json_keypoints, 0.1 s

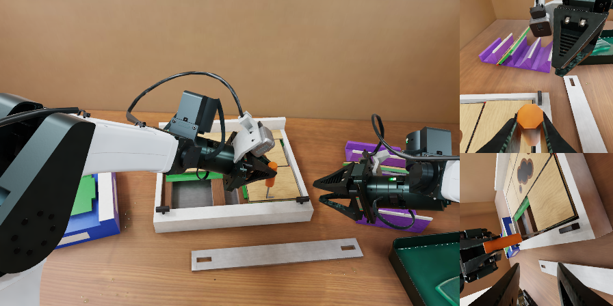R 372 -175 125, 39 77 -50, -23 -45 -86, 38. L 401 -68 146, 14 -91 -40, -99 -13 -3, 18. Camera -19 8 590, 72 0 -69, 3 -100 3
{"right": {"points": [325.1, -267.6, 185.7, 378.3, -162.1, 150.0, 365.1, -188.1, 100.2]}, "left": {"points": [384.7, 41.0, 193.7, 382.3, -70.5, 145.4, 419.7, -65.4, 146.5]}}

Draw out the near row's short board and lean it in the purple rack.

{"right": {"points": [325.0, -267.5, 185.8, 378.4, -162.0, 150.3, 365.0, -188.2, 100.0]}, "left": {"points": [385.4, 40.1, 180.8, 389.6, -70.1, 132.1, 411.3, -67.1, 132.3]}}
